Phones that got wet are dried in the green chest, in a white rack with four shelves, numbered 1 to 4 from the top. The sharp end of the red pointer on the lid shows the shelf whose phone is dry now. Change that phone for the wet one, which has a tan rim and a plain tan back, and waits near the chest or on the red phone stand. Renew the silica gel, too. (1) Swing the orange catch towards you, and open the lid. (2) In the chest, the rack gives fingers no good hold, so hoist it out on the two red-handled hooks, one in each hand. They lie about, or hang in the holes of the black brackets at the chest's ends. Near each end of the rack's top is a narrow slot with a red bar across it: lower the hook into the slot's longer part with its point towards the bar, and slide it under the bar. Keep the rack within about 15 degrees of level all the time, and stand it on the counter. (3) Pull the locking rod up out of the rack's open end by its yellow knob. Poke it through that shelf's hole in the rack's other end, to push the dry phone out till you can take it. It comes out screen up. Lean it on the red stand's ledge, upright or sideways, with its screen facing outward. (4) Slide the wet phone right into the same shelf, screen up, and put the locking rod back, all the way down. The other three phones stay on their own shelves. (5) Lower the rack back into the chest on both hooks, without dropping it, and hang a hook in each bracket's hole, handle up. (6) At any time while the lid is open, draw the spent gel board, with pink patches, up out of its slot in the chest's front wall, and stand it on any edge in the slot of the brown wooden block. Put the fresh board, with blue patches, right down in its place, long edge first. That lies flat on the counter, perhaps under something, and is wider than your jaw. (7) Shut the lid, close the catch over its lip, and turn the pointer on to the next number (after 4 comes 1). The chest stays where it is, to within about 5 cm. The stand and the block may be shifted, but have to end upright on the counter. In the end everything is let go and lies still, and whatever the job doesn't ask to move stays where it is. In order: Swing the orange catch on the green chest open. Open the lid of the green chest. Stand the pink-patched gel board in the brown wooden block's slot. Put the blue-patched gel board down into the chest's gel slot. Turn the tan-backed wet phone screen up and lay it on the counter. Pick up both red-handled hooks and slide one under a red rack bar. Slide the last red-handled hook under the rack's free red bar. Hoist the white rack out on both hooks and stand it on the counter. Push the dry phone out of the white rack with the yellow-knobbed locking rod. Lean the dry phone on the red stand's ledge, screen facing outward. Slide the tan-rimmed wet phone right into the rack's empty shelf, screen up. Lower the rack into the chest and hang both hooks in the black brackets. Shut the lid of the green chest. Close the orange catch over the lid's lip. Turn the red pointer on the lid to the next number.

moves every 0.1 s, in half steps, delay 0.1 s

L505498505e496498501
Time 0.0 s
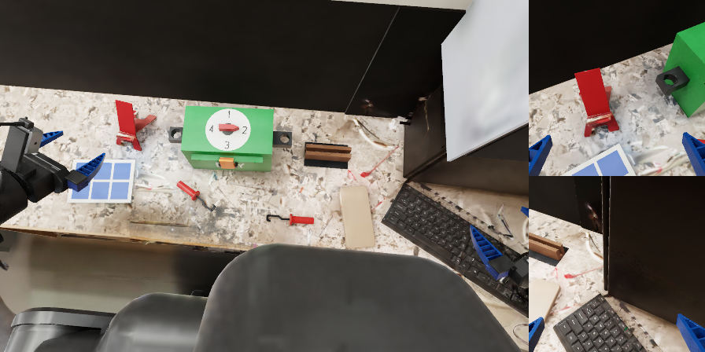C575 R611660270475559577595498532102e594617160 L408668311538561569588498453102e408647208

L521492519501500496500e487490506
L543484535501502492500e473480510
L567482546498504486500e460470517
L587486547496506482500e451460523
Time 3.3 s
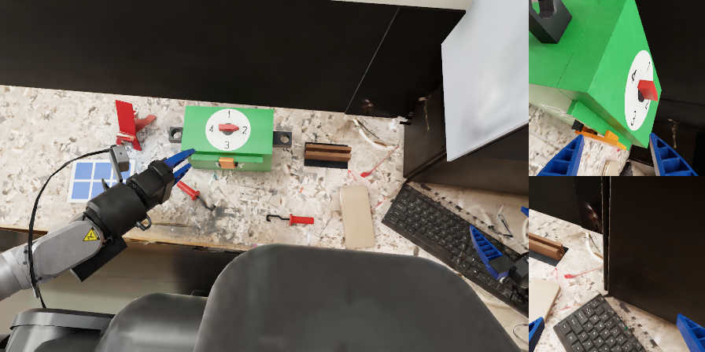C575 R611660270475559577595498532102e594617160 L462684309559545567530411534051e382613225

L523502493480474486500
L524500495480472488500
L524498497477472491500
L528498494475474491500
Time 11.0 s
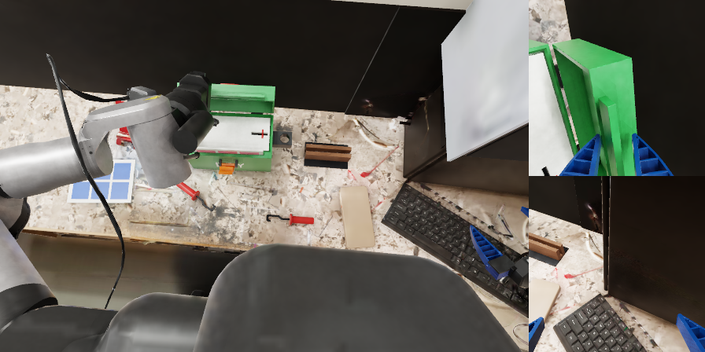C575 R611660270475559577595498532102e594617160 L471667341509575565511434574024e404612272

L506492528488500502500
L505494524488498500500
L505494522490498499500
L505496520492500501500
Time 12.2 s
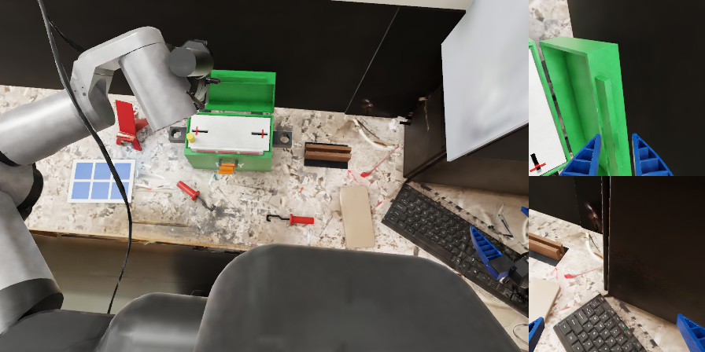C575 R611660270475559577595498532102e594617160 L472659347508584554511445583025e410606278

hold
hold
hold
L500498488502504500513
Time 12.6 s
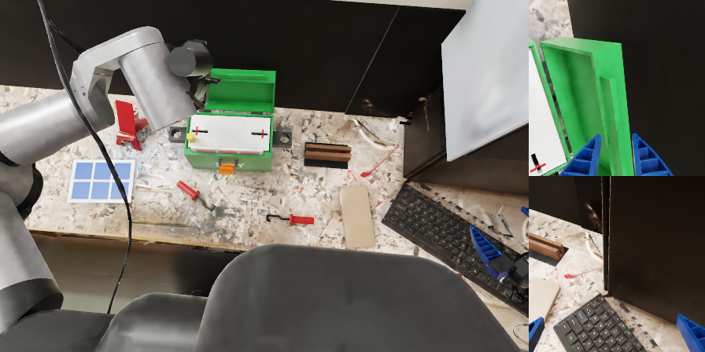C575 R611660270475559577595498532102e594617160 L472659347507584554511445583025e409606278

L499496476506508499513
L498494472506508501508
L498494472506508501500
L499494478506508501500
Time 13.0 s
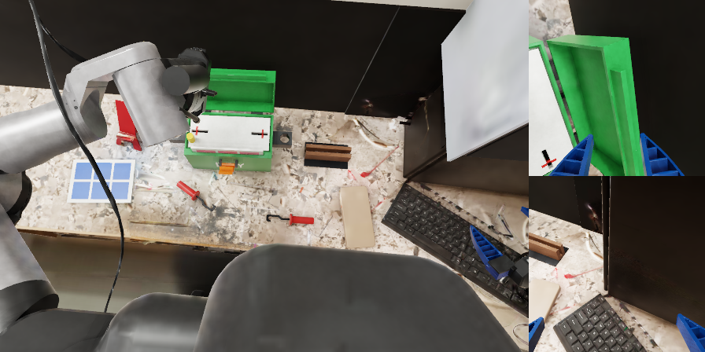C575 R611660270475559577595498532102e594617160 L472658343510582556516443581037e406606275

L500502482514516500500
L504506483522526501500
L501514480525530503500
L502518482525528503500
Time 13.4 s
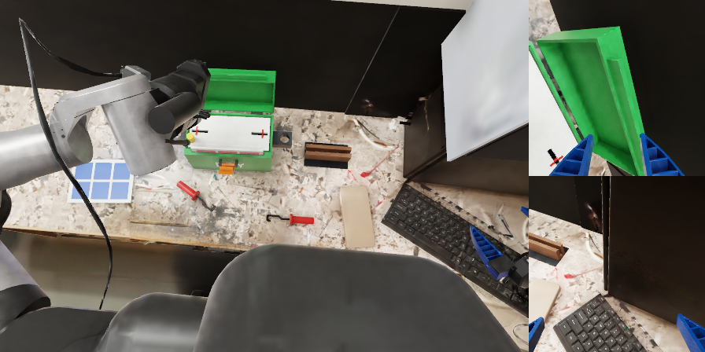C575 R611660270475559577595498532102e594617160 L473658339518574564527433570037e400606270

L500520484523528505500
L502520484523530505500
L500518484523530503500
L500520484523530503500
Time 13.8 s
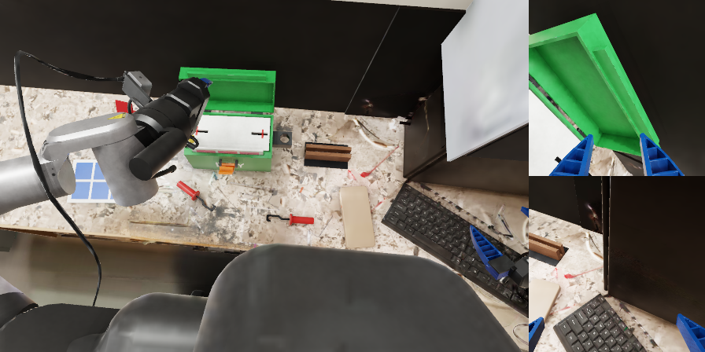C575 R611660270475559577595498532102e594617160 L474660337531562572541423548037e393606261

L500520486523528505500
L500522484521528507500
L500522486521530509495
L498520486523530509495
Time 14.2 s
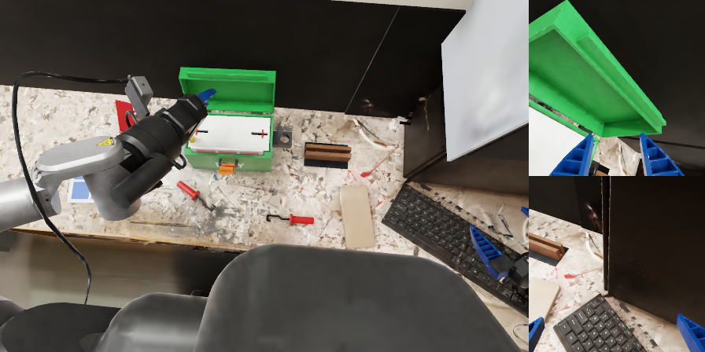C575 R611660270475559577595498532102e594617160 L475662334545551573552418524036e388607253

L498520486523528509500
L498520488521528509500
L500520488522528511500
L500518488522528511500
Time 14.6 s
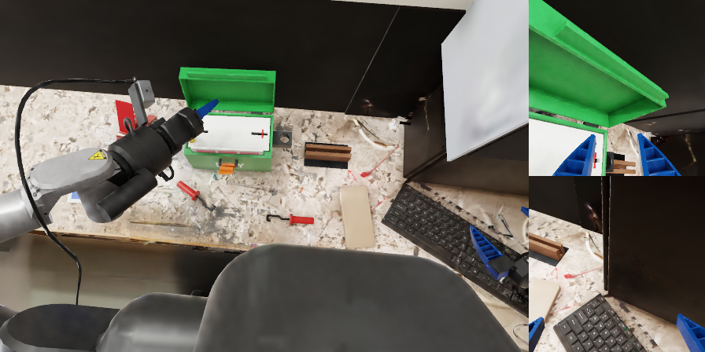C575 R611660270475559577595498532102e594617160 L476666332558542570560420498033e386609248

L502518488522528511500
L501518490522528513500
L503518490522526513500
L503516490522526515500
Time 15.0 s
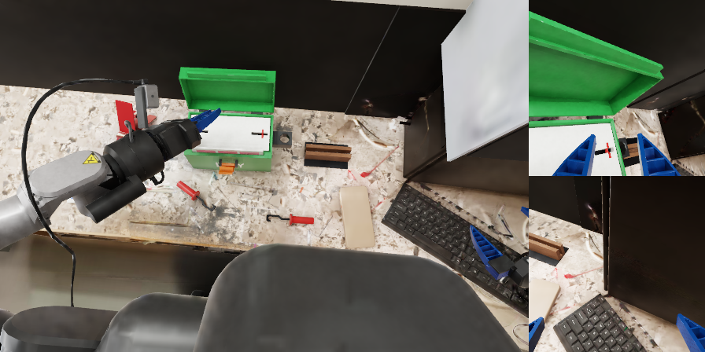C575 R611660270475559577595498532102e594617160 L476669329569537563564429472033e386614244

L503516490520528516500
L501514492520528516500
L501514492520528517500
L503516490518528518500
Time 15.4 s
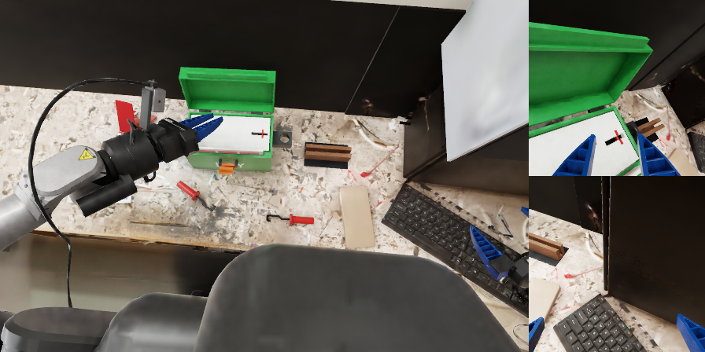C575 R611660270475559577595498532102e594617160 L477672327576536553563443448033e387617243

L505514491518528518500
L505512491518528518500
L505512489516530518500
L505514489516532518500
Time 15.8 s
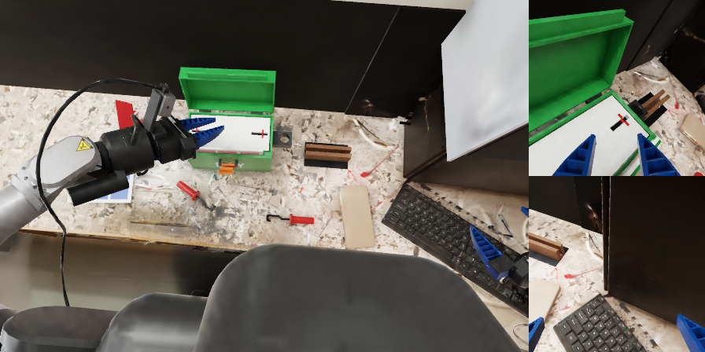C575 R611660270475559577595498532102e594617160 L478675324581540542557459429033e388618245

L505514491514532518500
L505514491513530521500
L505514491513530521500
L503512492513530519500
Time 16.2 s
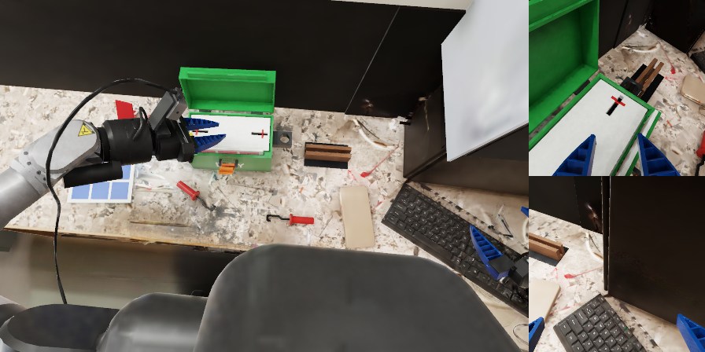C575 R611660270475559577595498532102e594617160 L478678322583548528544474414033e390617250

L501508496508518513500
L505506495506516511500
L505510491506522515500
L503508496508520515500
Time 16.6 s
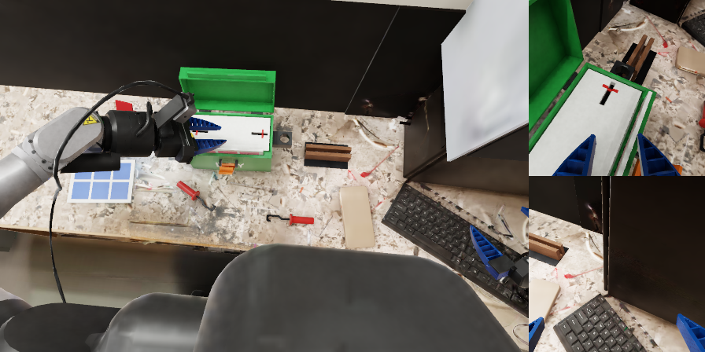C575 R611660270475559577595498532102e594617160 L479680320581556518533483407033e391615255

L503508496508518513500
L503508494506518511500
L503508494506518511500
L503506496503514510500
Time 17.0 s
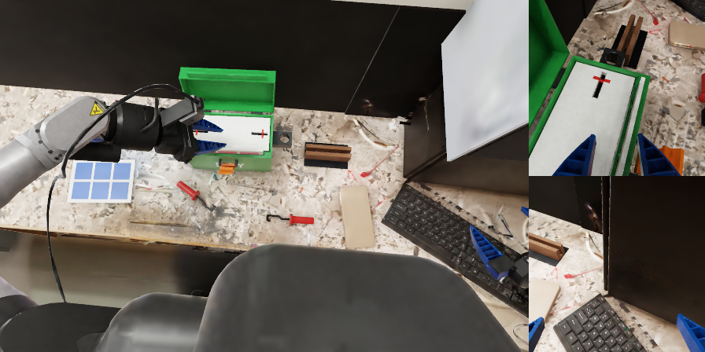C575 R611660270475559577595498532102e594617160 L479681319577563511521490403033e393614259

L503506496504514512500
L503508496506518511500
L503508494506518511500
L503508496504514512500
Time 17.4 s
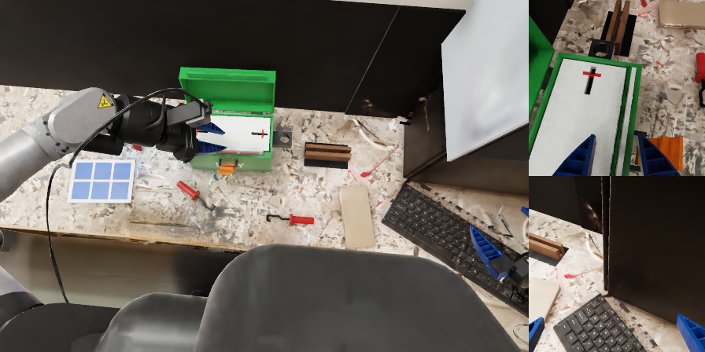C575 R611660270475559577595498532102e594617160 L479683318573568504511494401033e396613262

L503506496504516512500
L503506496506518511500
L503508496506518511500
L503506494505514509500
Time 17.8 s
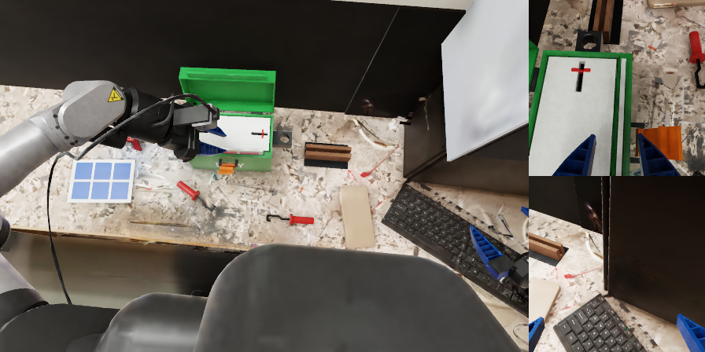C575 R611660270475559577595498532102e594617160 L479684317567574499500498400033e398612266

L504504497503508506500
hold
hold
hold
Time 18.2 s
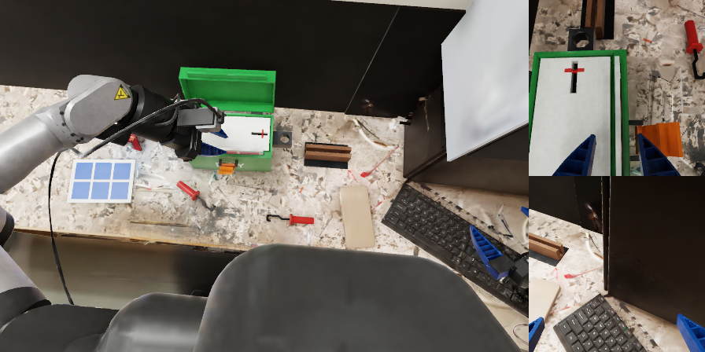C575 R611660270475559577595498532102e594617160 L480685317564576497495500400033e399612267

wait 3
L502508500500500500492
L502514500500500500492
L502518498500500500495
L502518498
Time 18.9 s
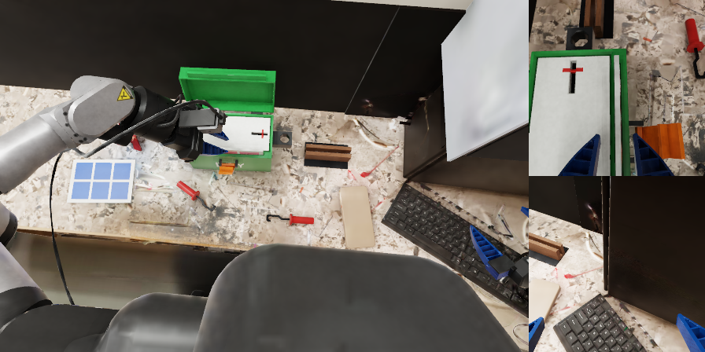C575 R611660270475559577595498532102e594617160 L480686317564577496495500400025e400613267

L502518498
L502516500
L502514500
L502512500
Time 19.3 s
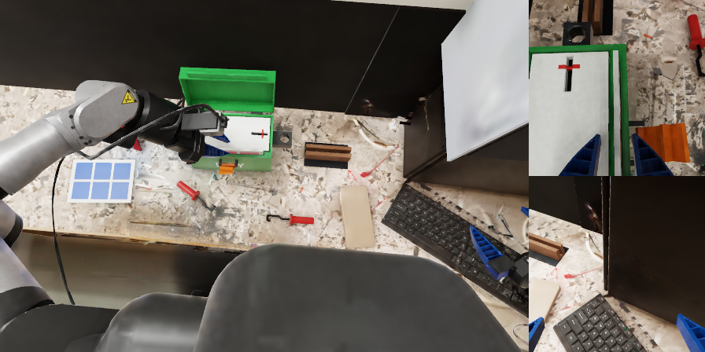C575 R611660270475559577595498532102e594617160 L480689317564577496495500400025e401615268

L502510498
L500510498
L500512500
L502512500
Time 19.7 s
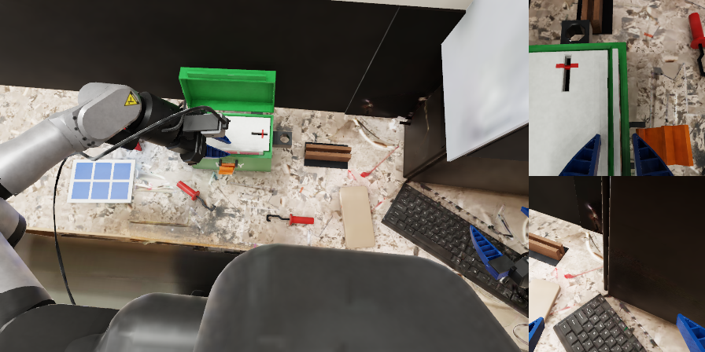C575 R611660270475559577595498532102e594617160 L481691317564577496495500400025e401616268

L502510498
L502510498
L500512500
L500512500
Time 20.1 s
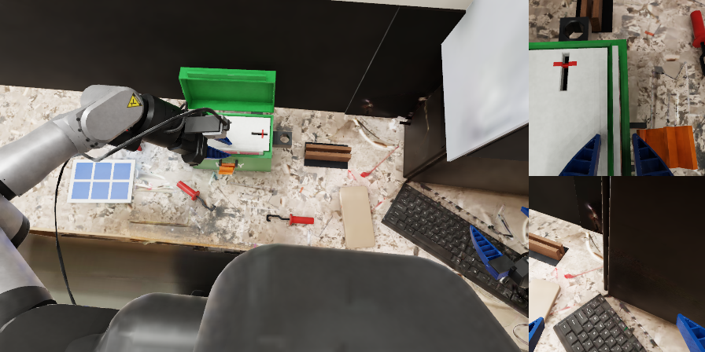C575 R611660270475559577595498532102e594617160 L481693317564577496495500400025e402617268

L500512498
L502510498
L502506498500500498476
L500502500500500498476
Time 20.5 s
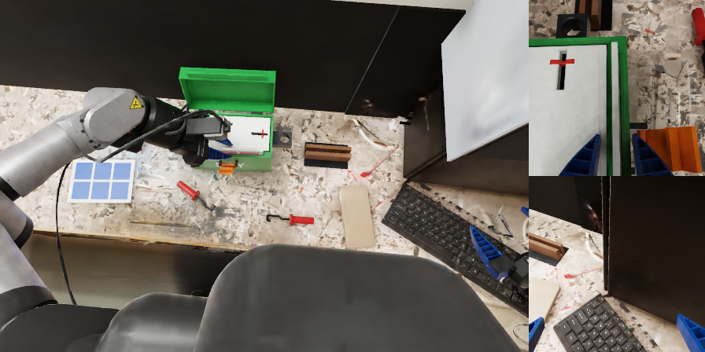C575 R611660270475559577595498532102e594617160 L481695317564577496495500400019e403618268

L500500500500500500488
hold
hold
hold
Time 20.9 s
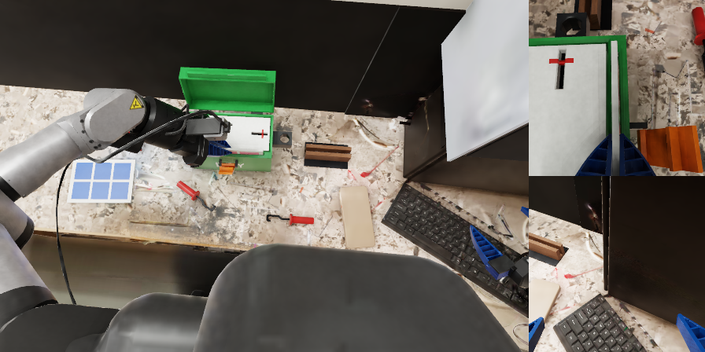C575 R611660270475559577595498532102e594617160 L481695317564577496495500400005e402617268

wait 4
L500466500
L500434500
L500416500
L500416500
L500416500
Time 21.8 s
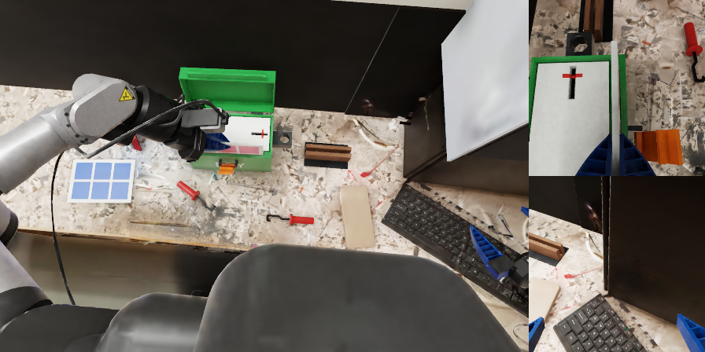C575 R611660270475559577595498532102e594617160 L481683316564577496495500400005e400612268

L500416500
L536428499496504503496
L572440497491508507496
L570462497493510505496
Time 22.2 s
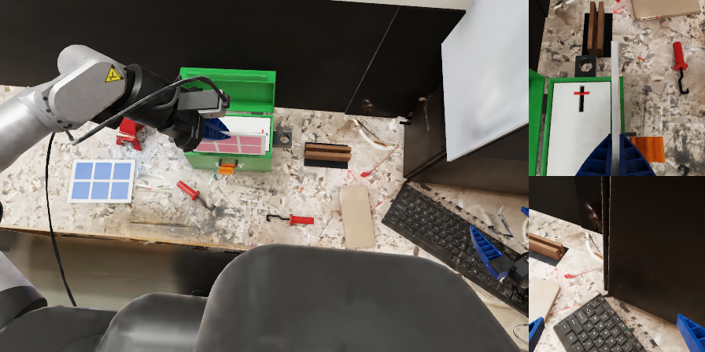C575 R611660270475559577595498532102e594617160 L485668316563578493494496400005e400605270

L542482500496506503496
L526494501496502503496
L528494498496502503496
L530494500496502503496
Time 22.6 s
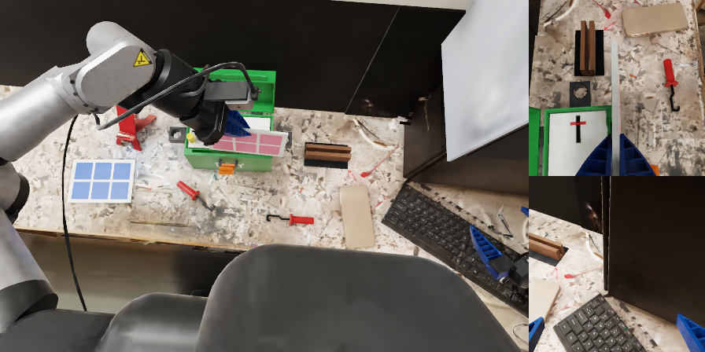C575 R611660270475559577595498532102e594617160 L495664315560579488490493401005e407605277

L530494500496504503496
L530492498
L526492499498502502496
L526498499496500501496
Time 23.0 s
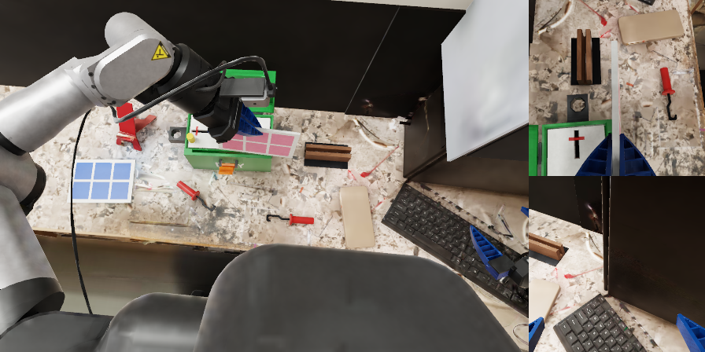C575 R611660270475559577595498532102e594617160 L500662315559580485488490401005e412605280

L530502498496498497496
L530504496495498495496
L530504496495496493496
L530504498495496493496
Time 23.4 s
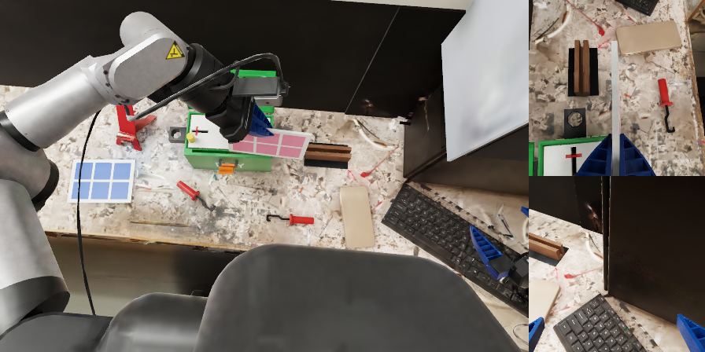C575 R611660270475559577595498532102e594617160 L506662315561578484489488401005e416606282

L530504496495496495496
L532502496495496495496
L524502497497498494496
L522508497497494492496
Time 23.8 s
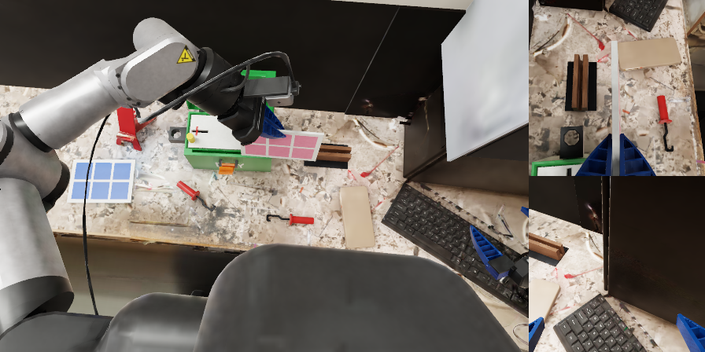C575 R611660270475559577595498532102e594617160 L512663314564575483491486401005e418609282

L524512497496490488496
L525516493496490484496
L525516493496490484496
L517512494496492488496
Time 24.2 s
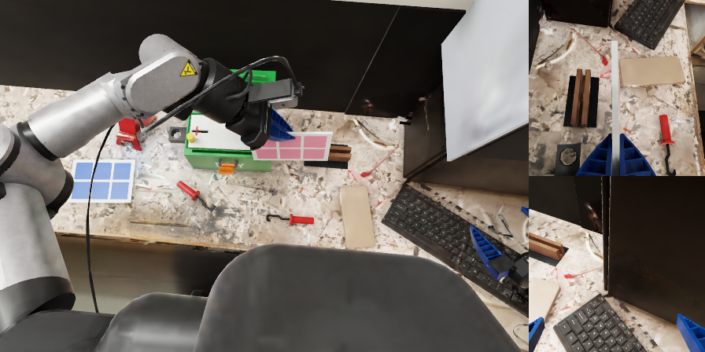C575 R611660270475559577595498532102e594617160 L517665313571569486496484401005e418613281

L520512495497494490496
L522514499499492490496
L524518499498492488496
L524520497498492488496
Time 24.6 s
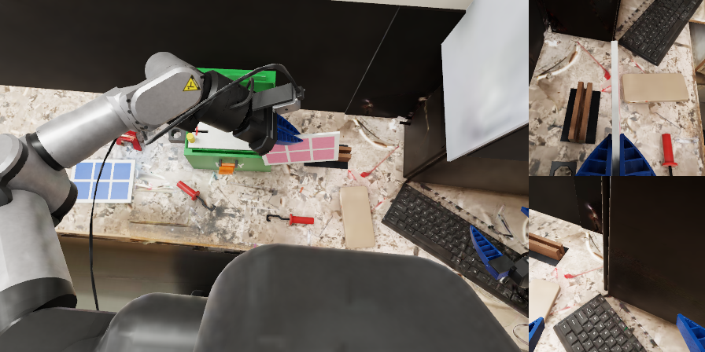C575 R611660270475559577595498532102e594617160 L521667313577563489499483401005e417617279

L524520499498490488496
L520514497499492492496
L518514502e510506503
L521516505502500500496
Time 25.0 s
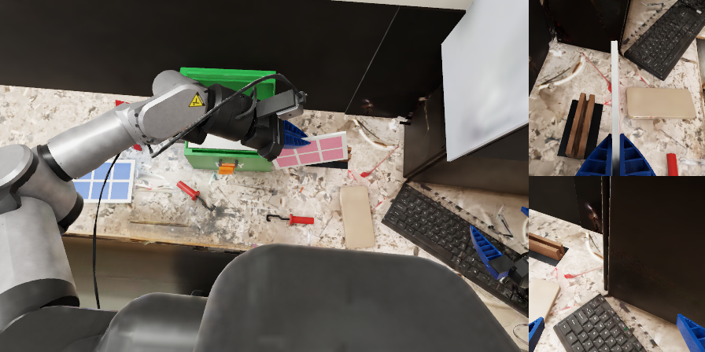C575 R611660270475559577595498532102e594617160 L525671313581558493504483402005e418622277

L523518507504502501496
L525516509
L525516509502500502496
L523518509504500503496
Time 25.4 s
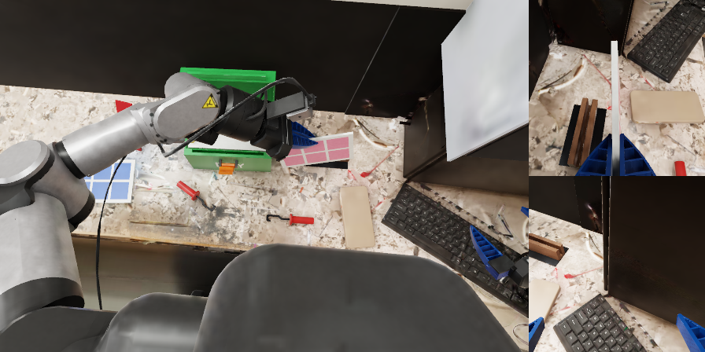C575 R611660270475559577595498532102e594617160 L530674314581559494503485401005e422623279

L523516509
L521514509504500501496
L522514511505502505496
L522516511505506509496
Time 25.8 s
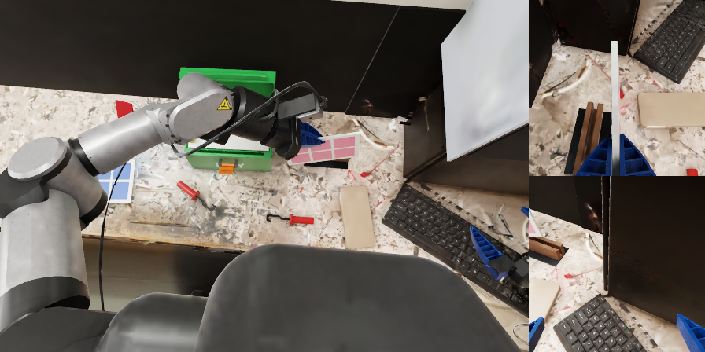C575 R611660270475559577595498532102e594617160 L534677316579561495503488401005e427624280

L522514513505506509496
L520514514507506509496
L518514512505506507496
L517512510505504507496
